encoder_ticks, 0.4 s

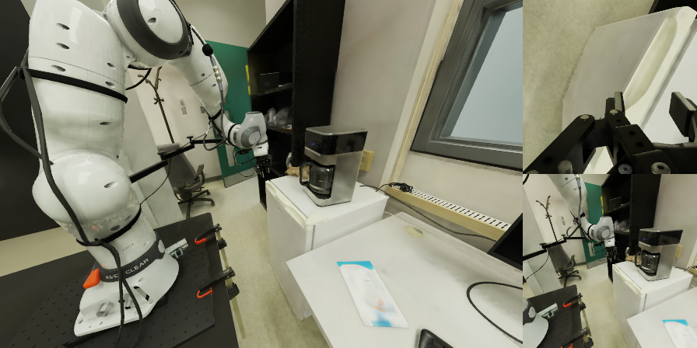R joints 28 21 3 -125 5 159 93, 528 322 286, 17 15 -97, 89 39 22, 45. Camera 224 -382 642, 34 84 -42, 91 -40 -7
2366,2285,2085,621,2105,3853,3110,45

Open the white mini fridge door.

2520,2427,1946,749,2047,3862,3398,36
